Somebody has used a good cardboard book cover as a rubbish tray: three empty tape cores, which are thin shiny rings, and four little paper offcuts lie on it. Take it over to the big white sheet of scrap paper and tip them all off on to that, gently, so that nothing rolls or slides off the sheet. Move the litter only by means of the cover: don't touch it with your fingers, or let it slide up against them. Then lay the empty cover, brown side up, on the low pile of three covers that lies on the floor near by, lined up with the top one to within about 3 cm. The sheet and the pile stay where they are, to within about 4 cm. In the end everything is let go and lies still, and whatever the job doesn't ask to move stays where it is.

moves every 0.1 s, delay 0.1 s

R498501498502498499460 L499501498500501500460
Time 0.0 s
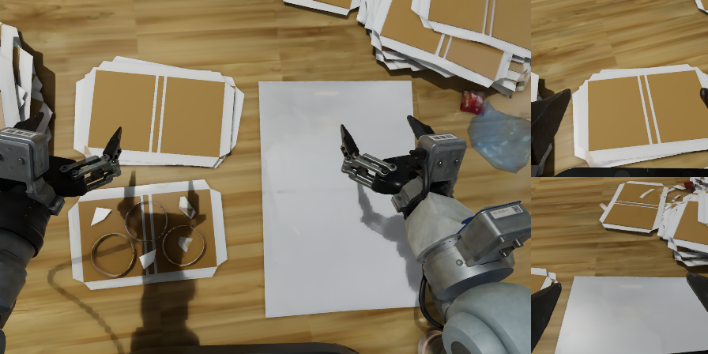C584 R544616281484556581599504516102e582561134 L443618281512560579599501484102e421563131

R496502497503495498460 L497502496499503501460
R490507490506489495460 L493505489498507502460e471488498
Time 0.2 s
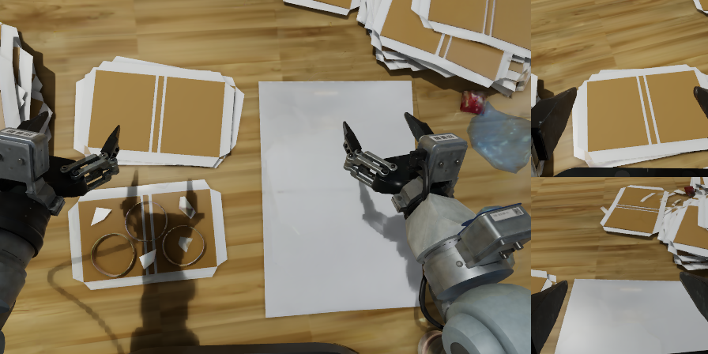C584 R543615281483554582598502519073e584560134 L443618280514560579598501482074e419562131

R486509488509484492460 L490507485497509503466e462483498
R480516480511478490460 L487511479496513504478
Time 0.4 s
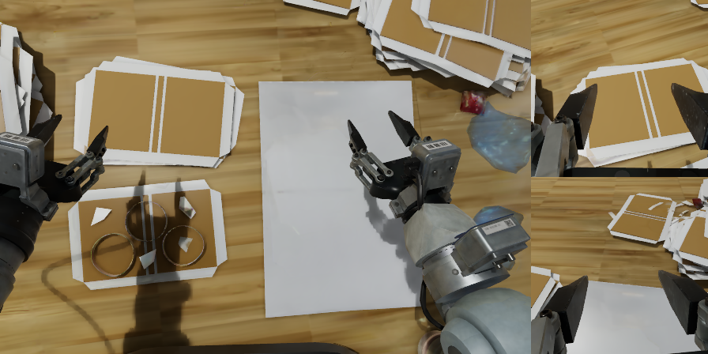C584 R540616280476549584595495530050e588557134 L442619277518562576597503475052e412559131

R477518478514474488471 L486513476495516504488
R476523475516471486487 L480517473495517506500
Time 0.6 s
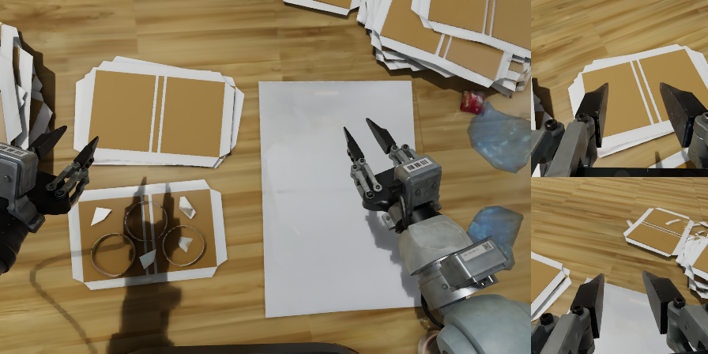C584 R535617276465542584587482546024e595554135 L440621273525565572593504464041e403555131

R476525475517470486500 L481518473495517506500
R477526476516471486500 L481522472494517505500
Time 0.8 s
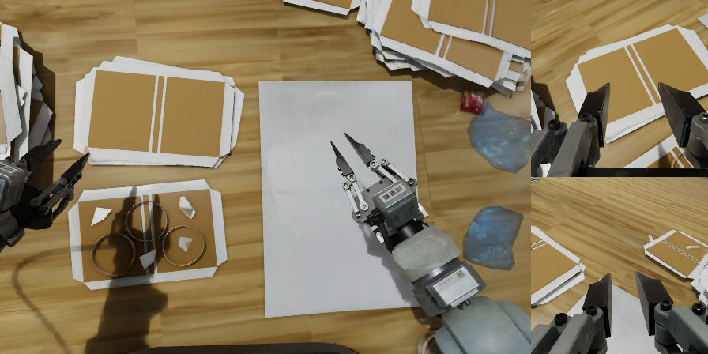C584 R530621272450535580573467560021e600552139 L437625267532568566587506452041e395549132

R477527477516471486500 L481522473495517505500
R477527477517470486500 L479524473495517506500
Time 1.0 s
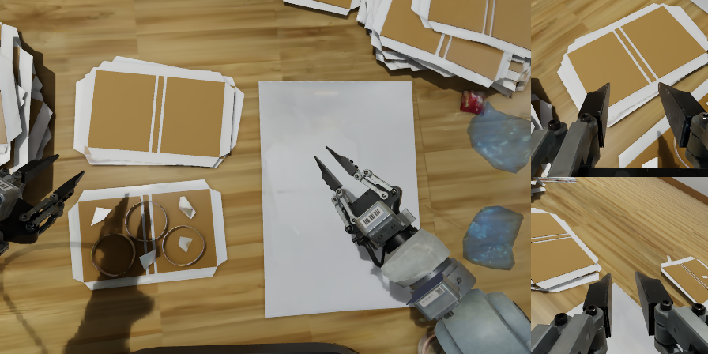C584 R524625267438531572555452569021e603552144 L434628262538571560580507441041e388544134

R478528478517471486500 L480525472494517506500
R478529479517472486500 L481526473494518506500
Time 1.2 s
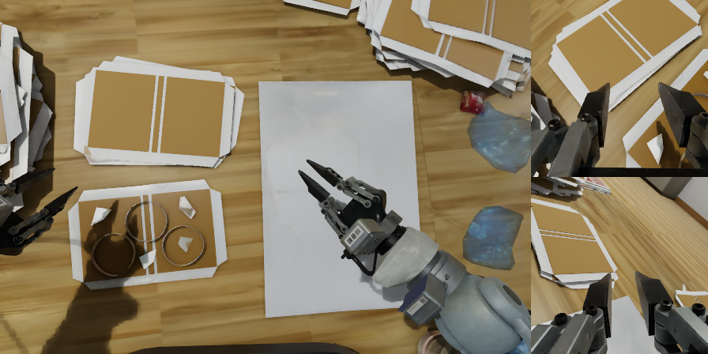C584 R519630262426530561533438571021e604554149 L430633257542574552572508431041e382539137

R477529480518471487500 L482528473494518505500
R478529480518471487500e503507544 L481529474494517505500
